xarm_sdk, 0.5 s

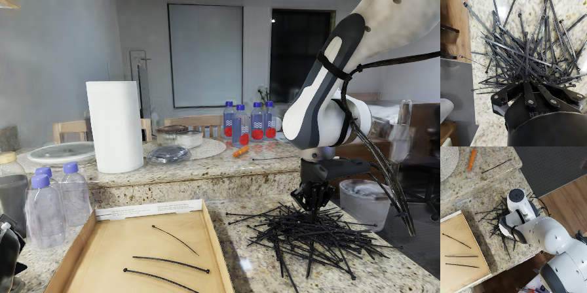R 463 -84 38, 0 0 -100, 8 100 0, 4. Camera 1 412 399, 87 -42 -25, -44 -90 -1
arm.set_servo_cartesian([462.6, -84.2, 37.6, -179.9, -0.3, 175.2])
arm.set_gripper_position(37)

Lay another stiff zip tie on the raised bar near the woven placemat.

arm.set_servo_cartesian([481.6, -77.3, 86.6, -179.9, -0.3, 178.5])
arm.set_gripper_position(0)
